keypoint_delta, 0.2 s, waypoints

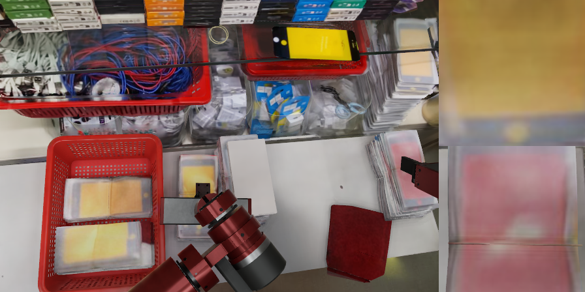R 504 653 196, -6 85 51, 99 0 12, 78. L 54 740 99, 0 99 10, 100 0 1, 78. Camera 781, 12 94 31, 99 -12 0

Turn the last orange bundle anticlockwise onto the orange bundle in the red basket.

R500500500 L500508499500500499500500500
